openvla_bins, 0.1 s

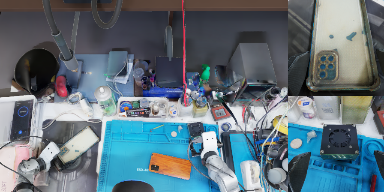R 223 163 1016, -13 -49 86, 99 -16 6, 82. L -311 230 1041, 62 -19 77, 65 67 -36, 81. Camera 1043, -2 -45 -89

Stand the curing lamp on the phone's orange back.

127 127 130 128 129 129 255 128 128 128 128 128 128 126
